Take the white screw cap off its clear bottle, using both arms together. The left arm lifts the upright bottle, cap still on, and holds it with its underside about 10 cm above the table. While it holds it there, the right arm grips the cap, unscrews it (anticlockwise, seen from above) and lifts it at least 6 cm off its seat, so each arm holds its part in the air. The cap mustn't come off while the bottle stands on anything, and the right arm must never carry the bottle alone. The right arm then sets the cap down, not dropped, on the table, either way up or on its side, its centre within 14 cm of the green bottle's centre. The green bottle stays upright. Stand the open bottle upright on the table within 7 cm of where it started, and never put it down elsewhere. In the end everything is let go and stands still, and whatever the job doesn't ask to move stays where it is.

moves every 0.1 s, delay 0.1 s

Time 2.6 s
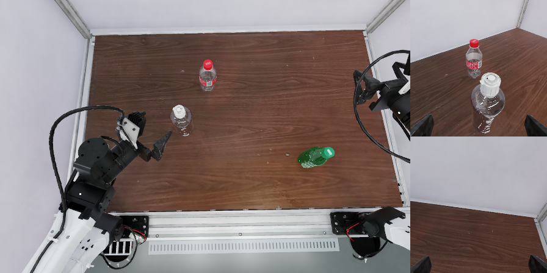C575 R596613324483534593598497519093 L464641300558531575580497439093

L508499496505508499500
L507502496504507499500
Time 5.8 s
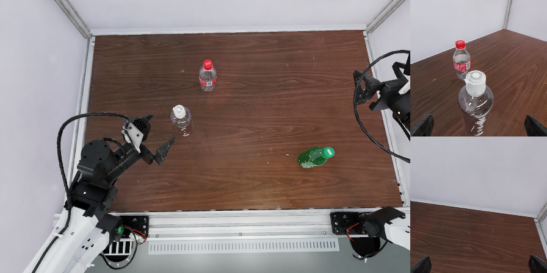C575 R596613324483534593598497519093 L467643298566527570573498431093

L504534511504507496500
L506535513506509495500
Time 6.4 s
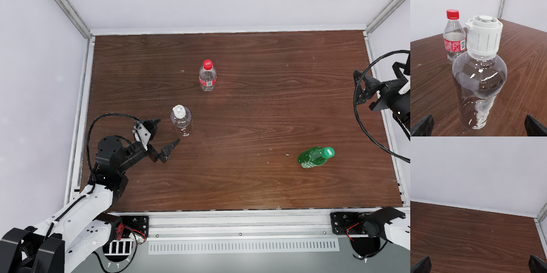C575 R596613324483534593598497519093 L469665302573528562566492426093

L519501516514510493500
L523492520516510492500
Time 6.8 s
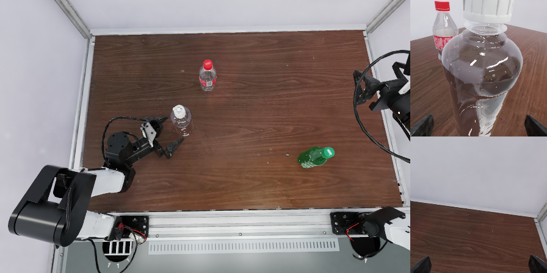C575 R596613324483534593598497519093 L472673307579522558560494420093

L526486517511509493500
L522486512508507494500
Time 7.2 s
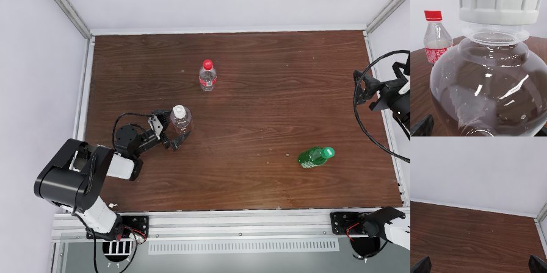C575 R596613324483534593598497519093 L478673312583514554554498416093

L508492502502502498500
L507494502
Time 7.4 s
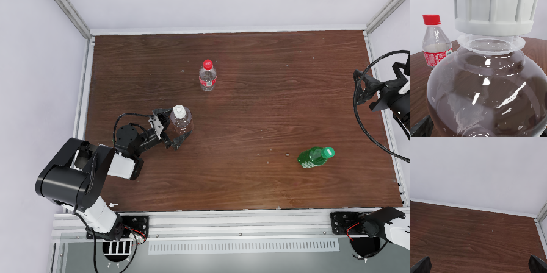C575 R596613324483534593598497519093 L479672312584513553554499416093

L507496502
L506496502
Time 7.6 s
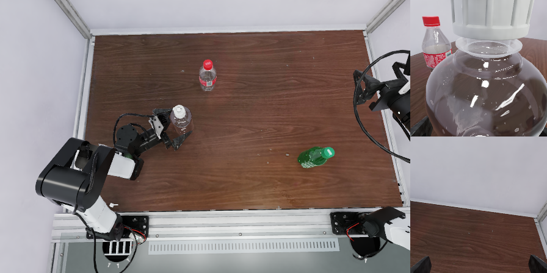C575 R596613324483534593598497519093 L479672312584512553554499416093

L506496502500502498460
L506496502500502498460
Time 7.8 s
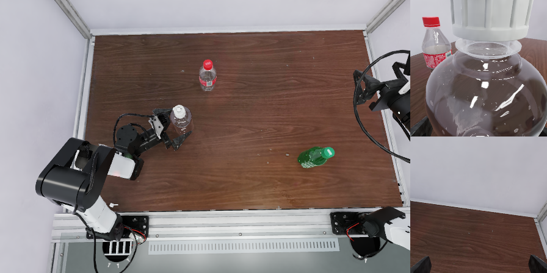C575 R596613324483534593598497519093 L479672312584512553554499416086

L506496502500502498460
L506496502500501499460
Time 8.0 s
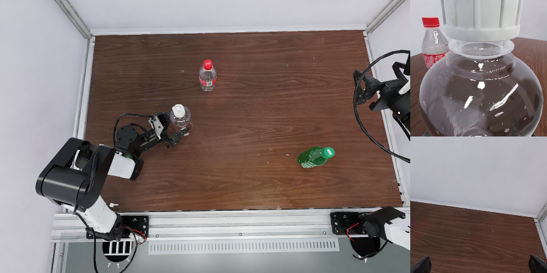C575 R596613324483534593598497519093 L479672312584512553553499415064

L506496503500501499460
L506496503500501499460
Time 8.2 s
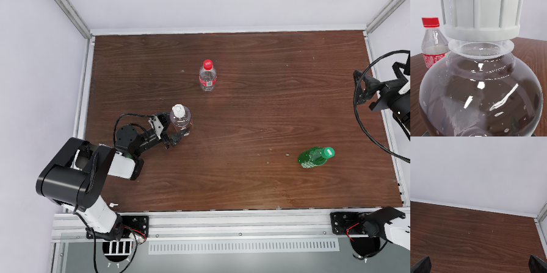C575 R596613324483534593598497519093 L479672312584512553553499415064

R488500493499499500500 L506483503500503499490
R476500486497497500500 L506470502500505499490
R466500479496496500491 L508458501500507499490
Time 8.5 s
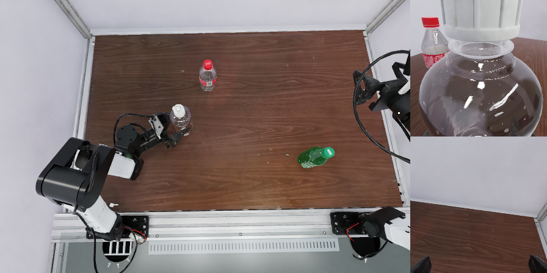C575 R594613323483535592598497520093 L479671312584512552553499415064

R462497475496496500491 L509449500501509498490
R465492475497498501494 L510452498499510499490
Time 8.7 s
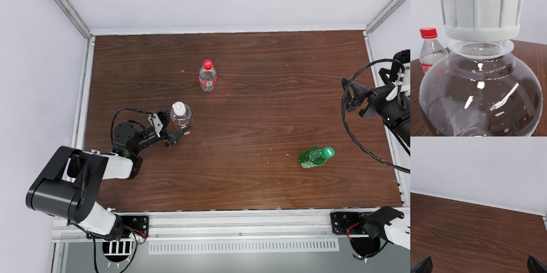C575 R587616320478538590597496525088 L480664312586510550550500413064

R478488482 L508470498496508500490
R479489483498502502493 L512478494494510501490
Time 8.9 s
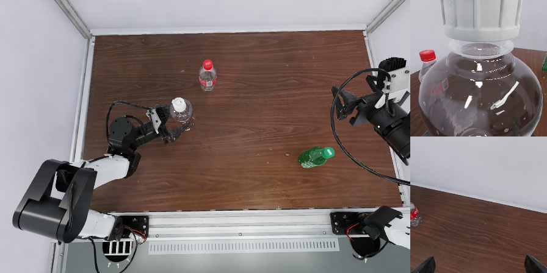C575 R580615315475540588596496529085 L482656312588508546546502411064

R477492483497502501493 L517480490495513501490
R469492480496501501500 L523474487496516501490
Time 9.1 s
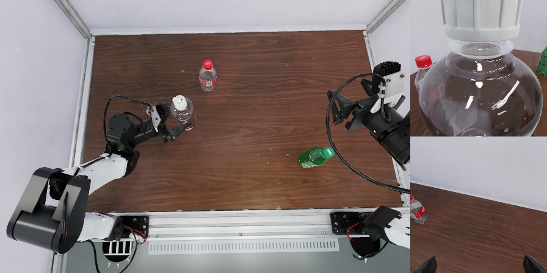C575 R577615312474541588595496530081 L483654311590509542543499410064

R474493484497501501500 L520473489499513501490
R477496484496502501493 L526478484500515501490
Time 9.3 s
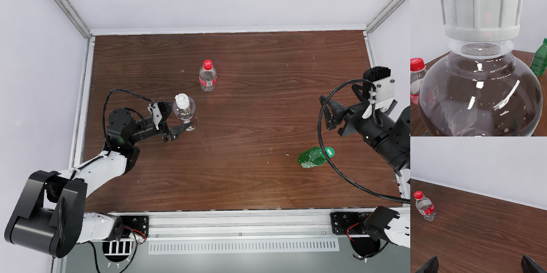C575 R570614309471543586594497534079 L485652310592510537537498407064

R477496483496502500493 L529486481499516501490
R470494480496501500500 L533490479499518501490
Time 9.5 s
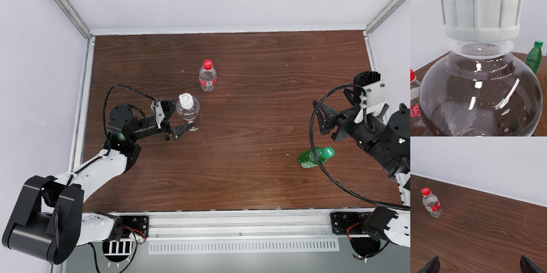C575 R566614306471545584594497534075 L488649309594510531532499405064

R474494483 L527491483499515500490
R477497484497502501495 L528495483499516500490
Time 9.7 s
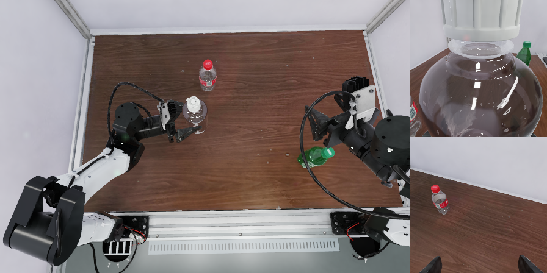C575 R560614302468547582593497538073 L493647306597510523524499403064

R478498483497503500495 L530499483498517501490
R470497479498501501500 L535500480498519501490
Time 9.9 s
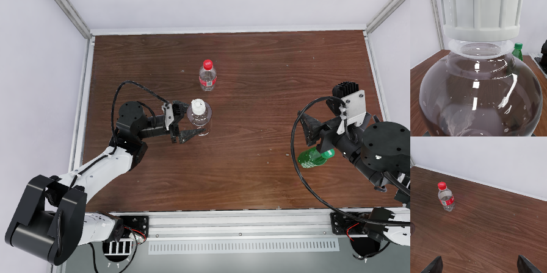C575 R556615299468548581592497538070 L496647304598509517517499401064

R477496484 L527498484498515501490
R480499484499502501500 L527498483498515501490
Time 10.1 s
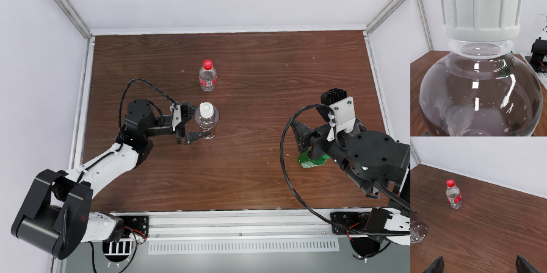C575 R550615295465550580591498541069 L501647301599510508509499400064

R480499484499503500500 L529499482498516501490
R473498480 L535499480498518501490
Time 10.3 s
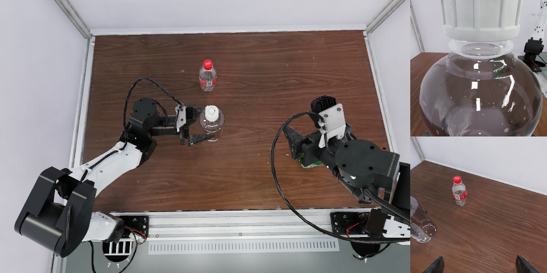C575 R547616293465551579591498542069 L504647299600510502503499400064

R468502475500502501500 L539500476498521501490
R471506476500503501500 L538500475498521501490
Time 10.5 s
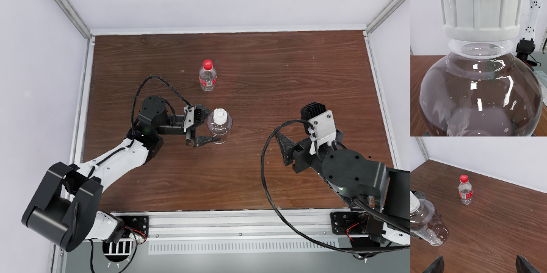C575 R541616288463551577590498544069 L509647296599510494494499400064

R477505480500504501500 L535499477498520501490
R473504487501504502500 L532499477498519501490
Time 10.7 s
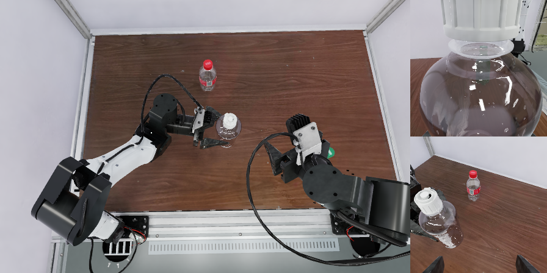C575 R535619284463553576589498545069 L515647293598509484484500401064

R471504493502504502500 L529499478498518502490
R476503497502504502500 L523500482498515502490
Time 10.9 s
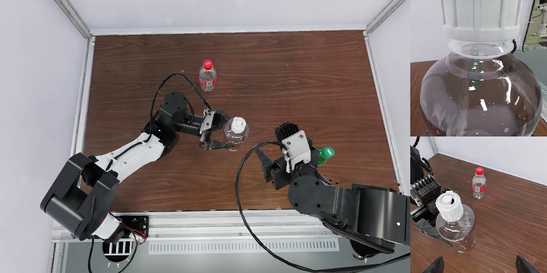C575 R531621281462553576589498546069 L520647291597509476476500403064

R480500507502504502500 L514500487497510502490
R485494515503504504500 L507501491497506502490
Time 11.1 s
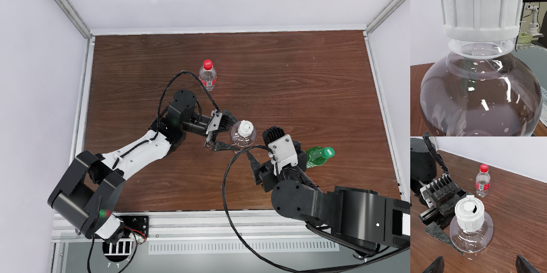C575 R527624280463555575589496546069 L523646288595509469469501405064

R487490520503504505500 L503501494497504502490
R489490518503503504500 L503500496497503502490
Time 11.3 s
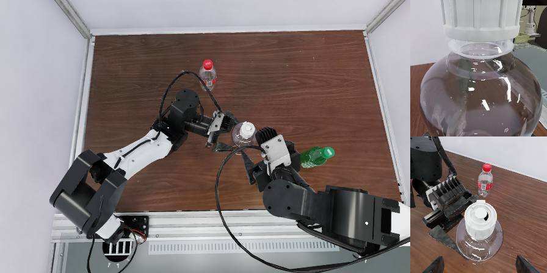C575 R524625281463554576589497546069 L524647288594509468468500405064

R491492518503503503500 L504500496497503502490
R492492515502501503500 L504500496497503502490
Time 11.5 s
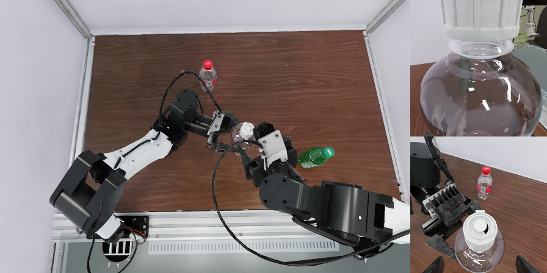C575 R523625283464553576590497544069 L524647288594510468467500405064

R492492514502501502500 L504499497497503501490
R493492513 L504499497498503501490
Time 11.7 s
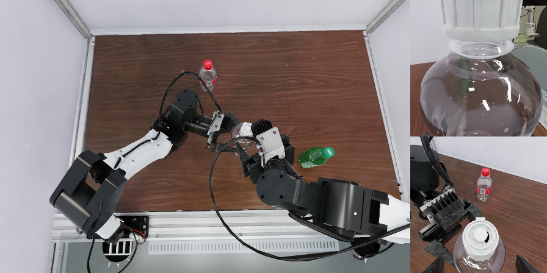C575 R522625285464553577590497544069 L524647288594510467467500406064

R492492513 L504499497498502501490
R492493512 L504497497498502501490
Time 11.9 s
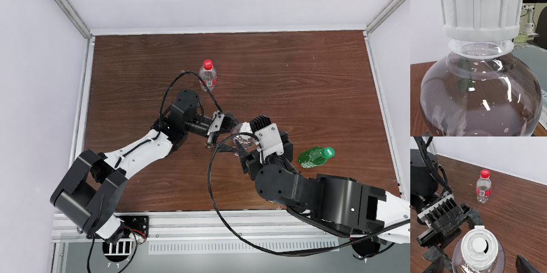C575 R522625287465553577590497543069 L524647287594510467467499406064

R493493510 L504497497498502501490
R494493508 L504497497498502501490
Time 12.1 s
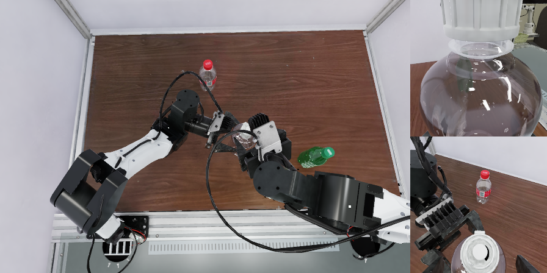C575 R521625288465553577590497543069 L524647287594510467467499406064

R496492505 L504497497498502501490
R496492504 L504497497498502501490
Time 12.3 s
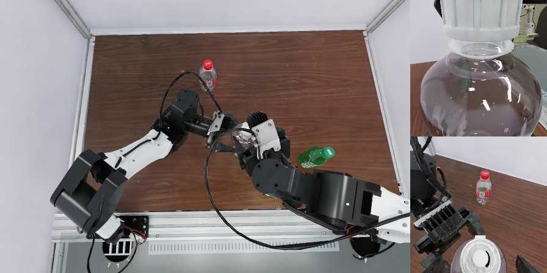C575 R521625289465553577590497543069 L524647287594510467467499406064

R497492504 L504497497498502501490
R497492504 L503498497
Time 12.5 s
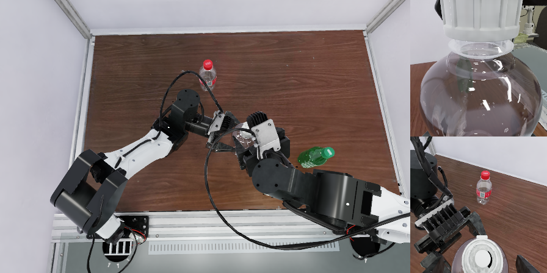C575 R520625289465553577590497543069 L524647287594510467467499406064

R497492504 L501500498
R497492504 L500502499
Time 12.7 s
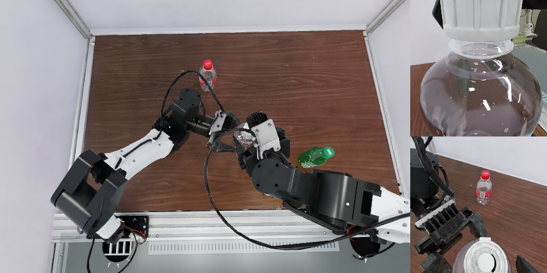C575 R520625289465553577590497543069 L525646287594510466466499406064

R497492504
R497493504
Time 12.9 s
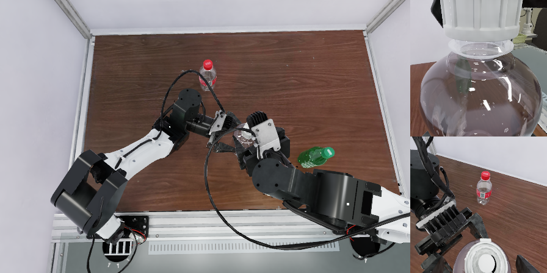C575 R520624289464553577590497543069 L525646287593510466466499406064

R498496503
hold
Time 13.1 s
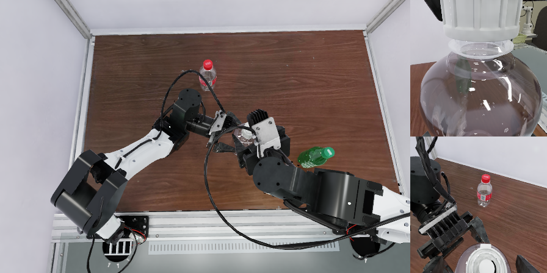C575 R520623289464552578590498543069 L525646287593510466466499406064

hold
hold
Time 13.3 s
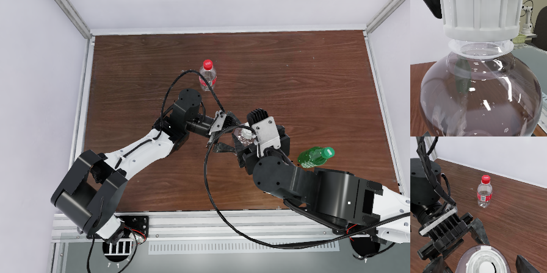C575 R520623290464551578590498543069 L525647287593510466466498406064

hold
hold
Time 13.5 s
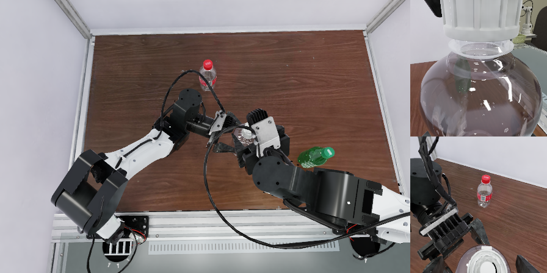C575 R520623290464552578590498543069 L525647287593510465465498406064

hold
hold
R503500501500500500472
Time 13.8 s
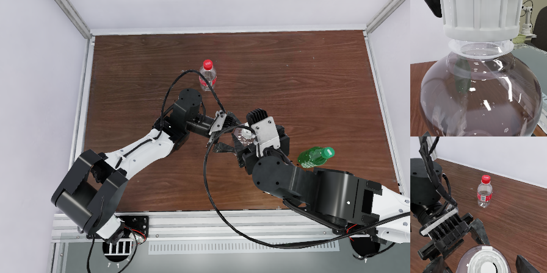C575 R520623290464551578590498543069 L525647287593510465465498406064

R505500502500500500472
R505500502500500500460
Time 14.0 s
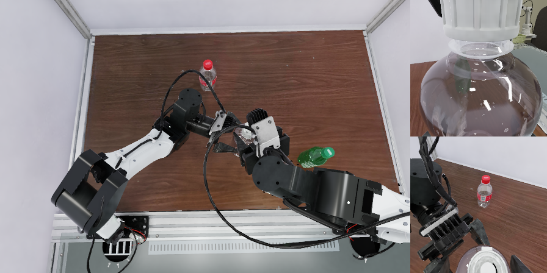C575 R520623290464551578590498543050 L525647287593510465465498406064

R505501501500500500460
R503501498500499501468
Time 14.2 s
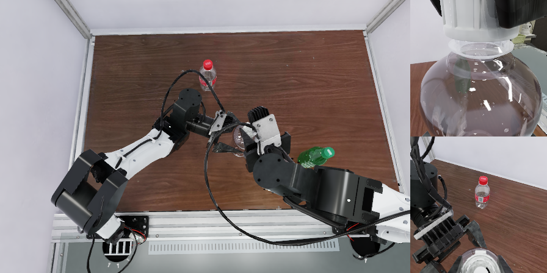C575 R520623291465551578591498542032 L524647287593510465465497406064

R502501497500499501470
R502501497500499501470
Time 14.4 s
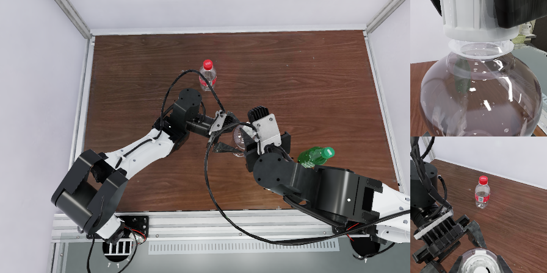C575 R520623291465551578591498542032 L524647287593510465465497406064

R502500497500499501470
R501500497500494501490
R501500497500489501490
R500500496500481501490
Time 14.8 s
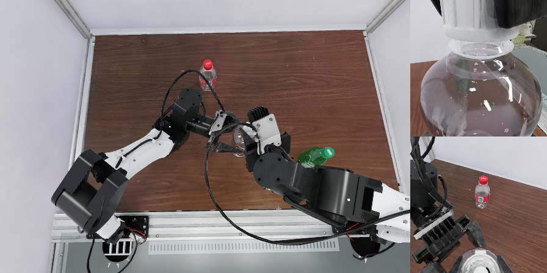C575 R520623291464551578590498543032 L525647287593510466466497406064

R499498495500475500490 L500498498
R498497493500470500490 L499497497
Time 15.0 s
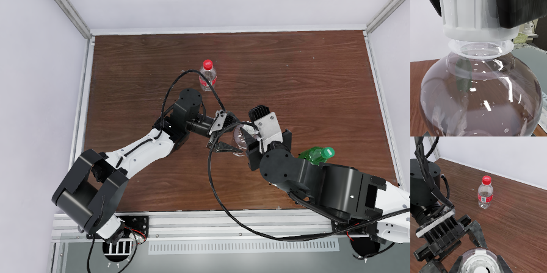C575 R521624292459551575587499549032 L525648288594511467467496406064

R498497491500467500490 L499496497
R498496490501466500490 L499496496502502498490
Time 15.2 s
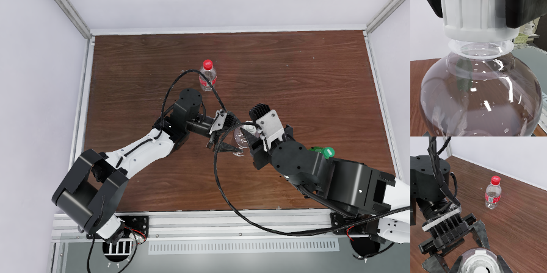C575 R521624292450552569581500559032 L525648288594511467467495406064

R497496490502465500490 L499496496502503498490
R497496489502465500490 L499496495502503498490
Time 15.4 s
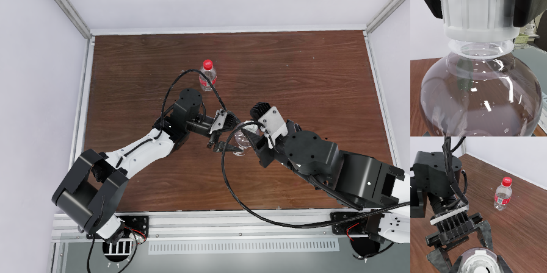C575 R520624292440553561572501570032 L525648288594511468468495405064

R497496488503465500490 L499496494502504498490
R498496487503465500490 L498496494502504498490
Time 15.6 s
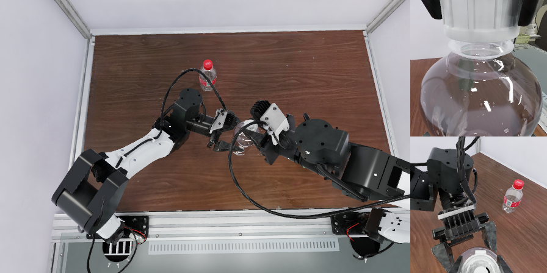C575 R520624292432553551561502579032 L525648289594511468469495405064

R498496486503464500490 L498496493502504498490
R498495486503465501490 L499497493503504498490
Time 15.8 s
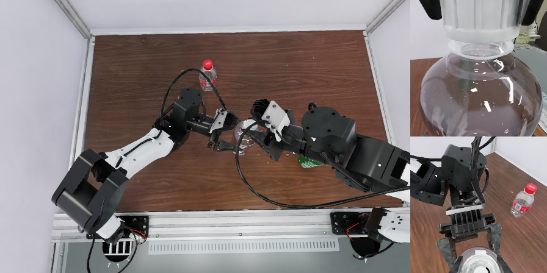C575 R520624292425553540549502587032 L525647289594511468469494405064

R499496486502465501490 L498497493503504498490
R498494488502466501490 L498498494503503498490
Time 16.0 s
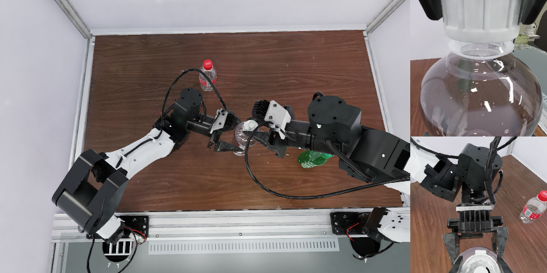C575 R520624291420553528534502594032 L525647288594511468468495405064

R498493489501466501490 L497498495502503498490
R499491489501467501490 L497498495502503498490
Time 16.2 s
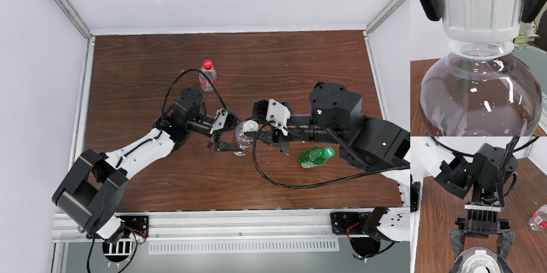C575 R520623290417553515520503598032 L525647288594511468468495405064

R499488489502467502490 L497498495502503498490
R501485490502468502490 L498499494501503499490
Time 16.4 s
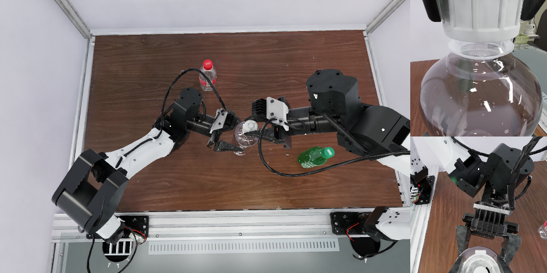C575 R520623290415553502505503600032 L525647288594511467468496405064

R502482490502468503490 L498500494
R503476491502475503490 L499501494
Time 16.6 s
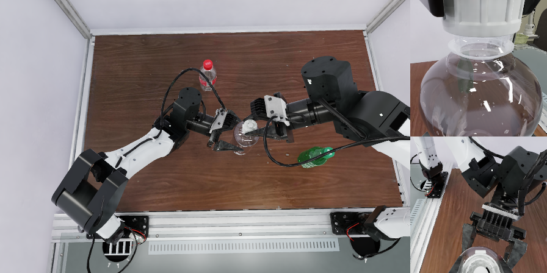C575 R520621289416553490490504599032 L525646288594510467467497406064

R503474491501481503490 L499501494
R508476483496489499490 L499501497
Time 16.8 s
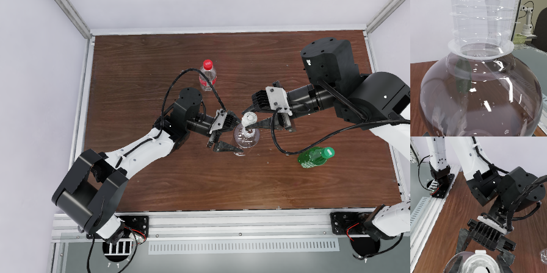C575 R519616292416551485480497598032 L525646287593510465465497406064

R509472479493494498490 L498501501
R513473481492499498490 L498502502
